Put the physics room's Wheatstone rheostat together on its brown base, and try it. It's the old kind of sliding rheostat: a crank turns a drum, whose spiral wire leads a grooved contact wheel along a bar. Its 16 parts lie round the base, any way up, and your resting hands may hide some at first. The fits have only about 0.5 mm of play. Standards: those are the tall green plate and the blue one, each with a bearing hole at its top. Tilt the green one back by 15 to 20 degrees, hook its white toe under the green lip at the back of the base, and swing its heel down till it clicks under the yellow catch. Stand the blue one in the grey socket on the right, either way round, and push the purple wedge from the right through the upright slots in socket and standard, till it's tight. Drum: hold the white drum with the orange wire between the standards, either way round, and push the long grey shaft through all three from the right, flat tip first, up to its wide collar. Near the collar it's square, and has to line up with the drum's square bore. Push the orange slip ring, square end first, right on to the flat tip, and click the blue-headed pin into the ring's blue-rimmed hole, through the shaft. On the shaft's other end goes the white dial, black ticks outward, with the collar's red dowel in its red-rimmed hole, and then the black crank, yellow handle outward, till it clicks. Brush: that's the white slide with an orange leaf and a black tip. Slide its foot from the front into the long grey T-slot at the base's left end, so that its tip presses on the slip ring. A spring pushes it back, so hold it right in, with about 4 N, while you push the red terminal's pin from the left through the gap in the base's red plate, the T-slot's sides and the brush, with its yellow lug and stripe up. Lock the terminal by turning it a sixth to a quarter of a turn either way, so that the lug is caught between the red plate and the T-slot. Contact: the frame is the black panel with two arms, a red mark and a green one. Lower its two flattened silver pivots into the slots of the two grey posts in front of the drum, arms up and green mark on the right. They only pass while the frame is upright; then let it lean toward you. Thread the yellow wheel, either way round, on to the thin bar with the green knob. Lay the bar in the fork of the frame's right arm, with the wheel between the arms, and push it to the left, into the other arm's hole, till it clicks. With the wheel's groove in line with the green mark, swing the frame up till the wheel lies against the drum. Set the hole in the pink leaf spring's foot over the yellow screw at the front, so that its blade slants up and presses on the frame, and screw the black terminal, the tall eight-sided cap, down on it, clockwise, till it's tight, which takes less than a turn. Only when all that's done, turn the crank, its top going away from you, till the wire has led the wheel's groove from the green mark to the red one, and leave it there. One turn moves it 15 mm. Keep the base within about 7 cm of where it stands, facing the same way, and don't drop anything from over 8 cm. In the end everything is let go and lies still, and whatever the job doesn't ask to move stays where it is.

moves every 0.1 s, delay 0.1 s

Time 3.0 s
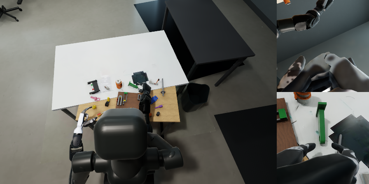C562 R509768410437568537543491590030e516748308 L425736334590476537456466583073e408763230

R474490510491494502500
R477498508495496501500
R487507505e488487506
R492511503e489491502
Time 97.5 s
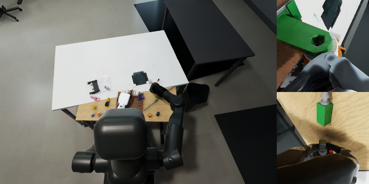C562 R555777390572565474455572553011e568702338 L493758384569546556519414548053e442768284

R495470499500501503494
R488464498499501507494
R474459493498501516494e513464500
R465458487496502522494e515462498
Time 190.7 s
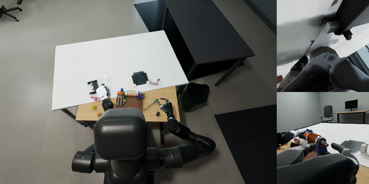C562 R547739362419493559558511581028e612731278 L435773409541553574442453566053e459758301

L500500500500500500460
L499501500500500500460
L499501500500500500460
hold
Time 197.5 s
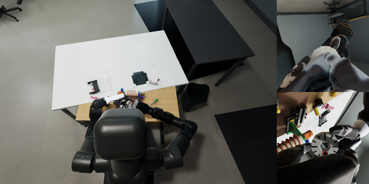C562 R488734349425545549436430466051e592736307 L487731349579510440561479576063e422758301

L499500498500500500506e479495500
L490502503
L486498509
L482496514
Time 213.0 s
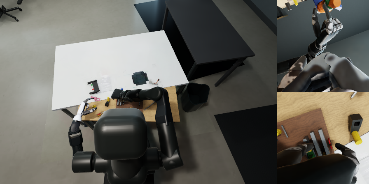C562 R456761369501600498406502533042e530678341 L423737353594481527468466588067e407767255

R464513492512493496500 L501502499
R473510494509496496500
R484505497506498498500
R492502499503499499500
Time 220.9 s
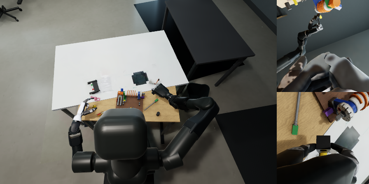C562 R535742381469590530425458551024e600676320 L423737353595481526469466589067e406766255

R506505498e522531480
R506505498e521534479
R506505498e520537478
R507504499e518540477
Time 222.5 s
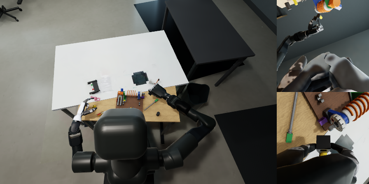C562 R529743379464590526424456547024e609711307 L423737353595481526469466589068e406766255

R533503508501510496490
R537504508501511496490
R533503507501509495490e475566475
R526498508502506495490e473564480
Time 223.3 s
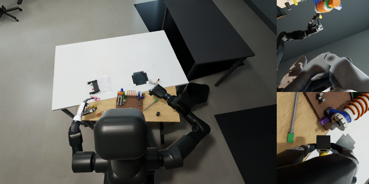C562 R530743379465590526424457548024e604725302 L423737353595481526469466589068e406766255

R525500507502508497490
R526504506500508497490
R528504506500508495490e497514490
R529501508501508495490e497512491
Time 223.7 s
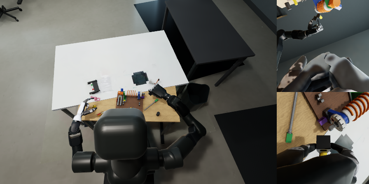C562 R530743379464589526424455547024e601731301 L423737353595481526469466589068e406766255

R528501508501509496490
R529503507501509495490
R523500505501506497490
R515498504501504498490
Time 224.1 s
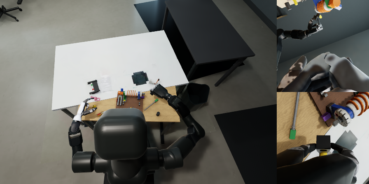C562 R534744380468590529425457551024e600733300 L423737353595481526469466589068e406766255

R509498503
R505499502
R502499501
hold
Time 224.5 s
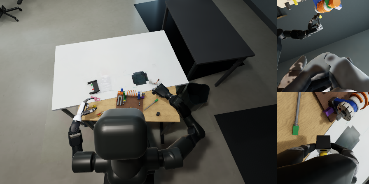C562 R536744381469590530426458552024e601734299 L423737353595481526469466589068e406766255

hold
hold
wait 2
R492503502500503510490 L511502507501504509460
R483507504500506519490 L522503514501508518460
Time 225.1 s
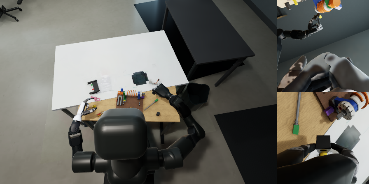C562 R536743381467589531428455552024e599736298 L424738353596485526471465589053e405766257

R479513503499509524490 L528503517502511523460
R481517502498510524490e479529485 L527502518503511524470
R486517502498512524490e479528483 L525505517503510525483
R491519501497513522490 L524507516503509526500
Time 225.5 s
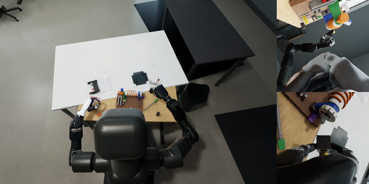C562 R530745384446575538453436560024e592746293 L435742359598517512495459591000e399762265

R494521499497514522490 L524509514504508526500
R497522499497514522490 L524510513504508526500
R497525497496516521490 L527512510505508525500
R496527496495517520490 L530511509506508525500
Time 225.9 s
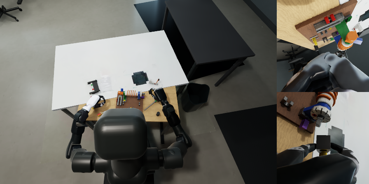C562 R531751385436560548485429569024e582756286 L444749364586550505519459589000e396758275

R486521496496511514490 L534511506506509525500
R479514497498505508490 L537511504507509524500
R479505499499502504490 L540509503508510523500
R482501500e479507500 L544510500507511522500
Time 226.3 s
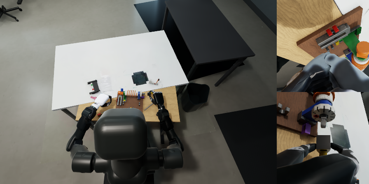C562 R527757384435554553502431573024e571762281 L456757365563578501543464583000e398756285

R488499500e483506500 L544508498507512522500
R493499500 L544507497508513521500
R497498500 L541507496509513521500
R498499500 L539508496509512521500
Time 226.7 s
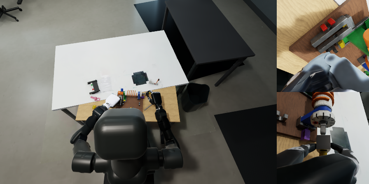C562 R524757385434554553503432573024e567764281 L468762364539592501562473574000e403755293

R498499500 L535510495509512521500
R498499500 L532513495509512521500
Re492502499 L522518497507508515500
Re492503498 L514523498504505508500
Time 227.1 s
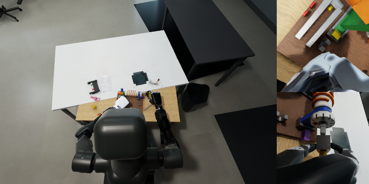C562 R524756385434554553502431572024e567764281 L480769362509599510579487560000e410754300

L506522499501502502500
L502521499
L501516499
L501512498
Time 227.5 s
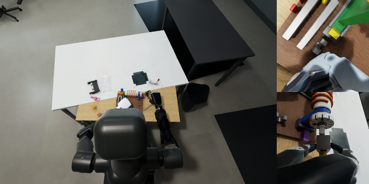C562 R523756385434553553503431572024e565764281 L481776363507599511580488558000e411756299

L501508498
L500508497
L499510496
L498511496
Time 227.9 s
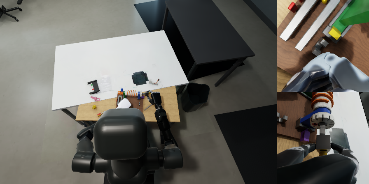C562 R523756385434553553503431572024e565765281 L481776363508599513580486558000e411756297

L499511496
L499511496497500502500
L499510496497500502500
L499510496497500502500
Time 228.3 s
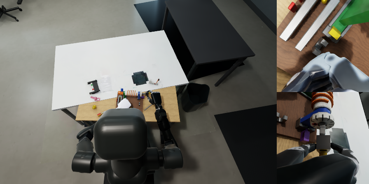C562 R523756385434553553503431572024e565765281 L481776363509599514580485558000e411757297

L499511496497500502500
L499510496497500502500
L499510496497500502500
L499511496497500502500
R499501500 L499511496497500502500
L499510496497500502500
R497501500 L499510496497500502500
R495501500 L499510496497500502500
R492501500 L499510496497500502500
R492500500 L499511496497500502500
R492500500e487503500 L499510496497500502500
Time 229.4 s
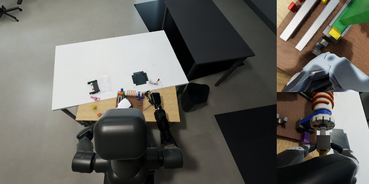C562 R521757384434553553502431572024e563765280 L481776363509599514580485558000e411757297

R492500501e486503500 L499510496497500502500
R490500501 L499510496497500502500
R491499501 L499510496497500502500
R492499501 L499510496497500502500
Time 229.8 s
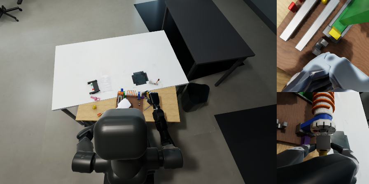C562 R519757385434553553503431572024e560766280 L481776363509599514580485558000e411757297

R491500501 L499511496497500502500
R490500500 L499511496497500502500
R490500500 L499510496497500502500
R492499501e488502501 L499510496497500502500
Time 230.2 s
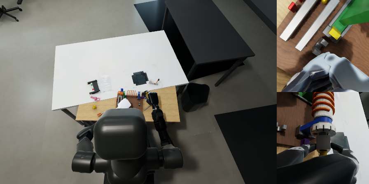C562 R517757385434553554503431572024e557766280 L481776363509599514580485558000e411757297

R493499501e490501500 L499510496497500502500
R494500500 L499510496497500502500
R497500500 L499510496497500502500
L499511496497500502500
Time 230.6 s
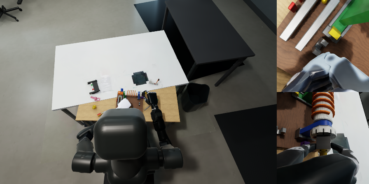C562 R516757385434553553503431572024e555767280 L481776363509599514580485558000e411757297

L499511496497500502500
L499510496497500502500
L499510496497500502500
L499510496497500502500
R498499500 L499510496497500502500
R496499500 L499510496497500502500
R495499500 L499510496497500502500
R494499499 L499510496497500502500
R494499499 L499510496497500502500
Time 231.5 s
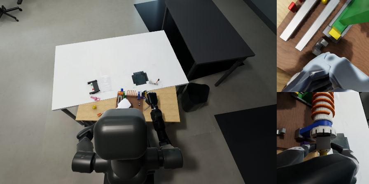C562 R516757385435553554503431572024e555767280 L481776363509599514580485558000e411757297

R494500499 L499510496497500502500
R495500499 L499510496497500502500
R495500499 L499511496497500502500
R495500499 L499510496497500502500
R495500499 L499510496497500502500
R495500499 L499510496497500502500
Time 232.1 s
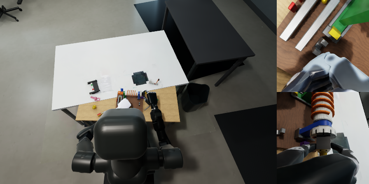C562 R516757385435553554504431572024e555767280 L481776363509599514580485558000e411757297

R496500499 L499510496497500502500
R498500500500500500528 L500497498498500501500
R500500500500500500528 L500483500499500500500
R499501499500500500518 L498470501500500499500
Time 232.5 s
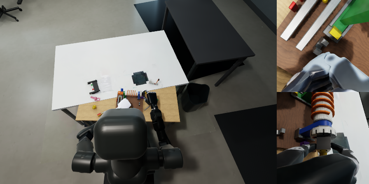C562 R514757385435553554503431573040e554767280 L481776362507599510580488558000e410756298

R504501499501501500505 L495462503501500497500
R507497495 L474461506500500492500
R509493491 L454466507498499487500
R514488486 L436470511499495488500
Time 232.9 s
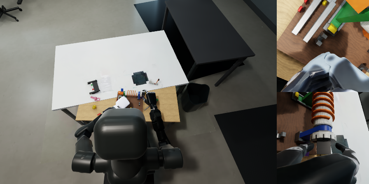C562 R513755383434552553503430572042e554767279 L476762362521598508579479557000e404751298

R517485483 L430475510499493491500
R527486499498506494500e504499500 L431476507499492492500
R535487517496510488500e501496517 L432475506499492492500
R540486537495514487500 L438476502499492492500e456472473
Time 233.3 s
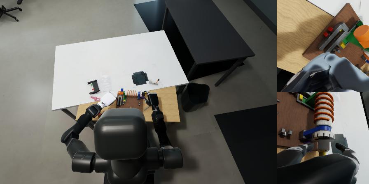C562 R521752382442561554500434575042e555766281 L453751364535593508571468563000e387744290

R538482549495516488500 L442479498498493491500e460472472
R536482557493518490500e482480557 L452484496498494493500
R533482560492519492500e474474561 L460488496498495494500
R510487561491518497500 L473491495499497495500
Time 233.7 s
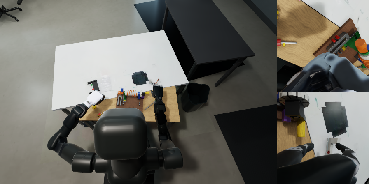C562 R537750401468575557509442581042e551759298 L436743363546588509562461568000e375736282

R491492562489515499500 L480493495499497496500
R480502554487511497500 L488497497499498498500e489488491
R477507545486508494500e457455547 L494499499e492489496
R486510530484506490500e464457538 L497501500
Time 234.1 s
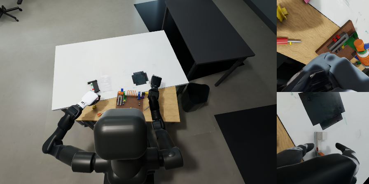C562 R534755421485587546521457588042e539746317 L431741361549586509559459570000e372733278

R490512520481505490500
R498510513483503489500
R505509511486503489500
R507510508492503493500
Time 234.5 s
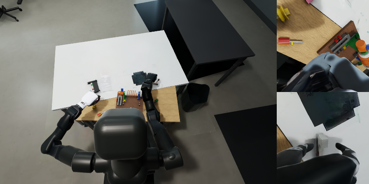C562 R531762425499597526519474595042e530734326 L431741361549587509559459570000e371732277

R504511506497502498500 Le496493500
R502506503 Le496493500
R502503500
R504500500
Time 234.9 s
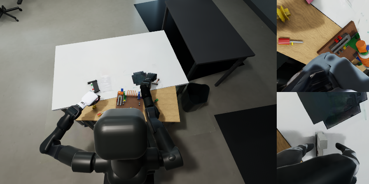C562 R532766427504598521519479596042e528728330 L431741361549587509559459570000e370731277

R504500501
R505500500
R505500500
R504501500
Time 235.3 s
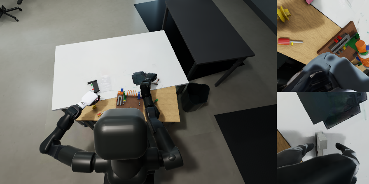C562 R531765427504598521519478596042e528728330 L431741362549587509559459570000e370730277

R503501500
R502500500
hold
hold
R502507501500500500485
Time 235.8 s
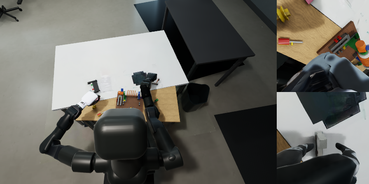C562 R532765427504598521519478596042e528727330 L431741362549587509559459570000e370730277

R503514502500500500485
R503516501499500500493
R502513501
R501504502
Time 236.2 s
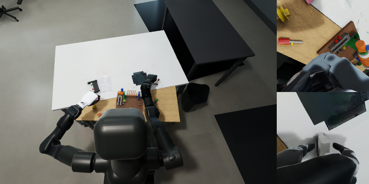C562 R533771427504598521519479596034e528726331 L431741362549587509559459570000e370730277

R500498502
R500496502
R501497501
R501498501
